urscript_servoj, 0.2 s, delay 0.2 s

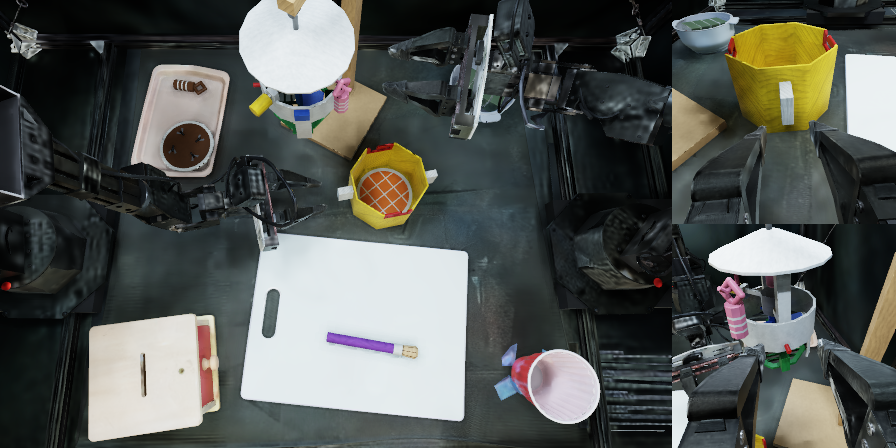R joints -43 -12 50 -47 -43 34, 196 -80 263, 20 98 -9, 98 -20 3, 40. L joints 12 25 53 1 -66 0, 93 23 65, 19 -96 -22, -98 -19 -1, 33. Camera -117 2 721, 24 -2 -97, -1 -100 1
servoj([-0.7430, -0.2132, 0.8682, -0.8184, -0.7586, 0.6003]) # right
rq_move(103) # right
servoj([0.2099, 0.4292, 0.9198, 0.0088, -1.1544, 0.0065]) # left
rq_move(128) # left

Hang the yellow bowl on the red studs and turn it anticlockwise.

servoj([-0.8795, -0.0777, 0.7519, -1.0889, -1.0233, 0.7640]) # right
rq_move(101) # right
servoj([0.2139, 0.4248, 0.9205, 0.0124, -1.1637, 0.0044]) # left
rq_move(125) # left
